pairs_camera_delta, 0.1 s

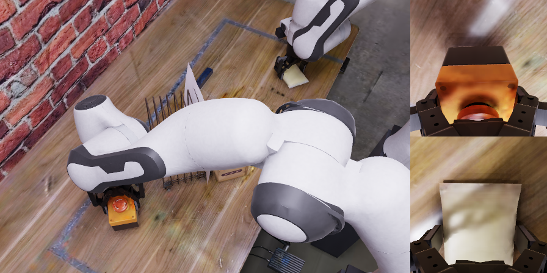R 306 -227 1313, 0 54 84, 92 -34 21, 78. L -217 187 970, 7 79 61, 98 -16 10, 65. Camera 996, 0 -54 -84

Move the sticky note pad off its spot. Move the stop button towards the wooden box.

R: position x=+0 y=+0 z=+0 rotation rx=+0.1 ry=-0.1 rz=+0.0 grip=+7 | L: position x=-1 y=+0 z=+2 rotation rx=+0.2 ry=+0.0 rz=-0.2 grip=-40
